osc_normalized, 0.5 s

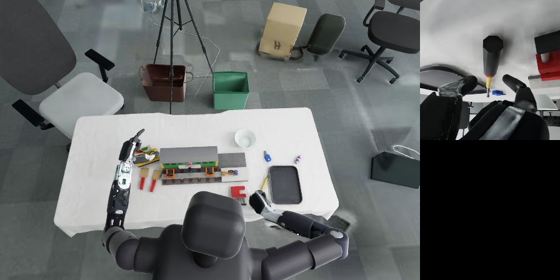R 297 -251 29, 66 -26 -70, 35 94 -1, 36, tips 17 13 127, 21 78 147, 6 39 86, -11 34 83, -29 33 81. L 457 279 247, 73 -66 -19, 64 56 52, 97, tips -35 -22 121, -43 99 140, -11 34 85, 6 36 82, 22 39 80. Camera -10 -12 1197, 46 2 -89, 7 -100 2

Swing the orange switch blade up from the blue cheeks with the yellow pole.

[-0.005, 0.000, -0.005, -0.146, -0.424, -0.034, 0.13, 0.000, 0.000, 0.000, 0.000, 0.000, 0.000, 0.000, 0.000, 0.000, 0.000, 0.000, 0.000, 0.000, 0.000, 0.000, 0.000, 0.000, 0.000, 0.000, 0.000, 0.000, -1.00, 0.000, 0.000, 0.000, 0.000, 0.000, 0.000, 0.000, 0.000, 0.000, 0.000, 0.000, 0.000, 0.000, 0.000, 0.000]
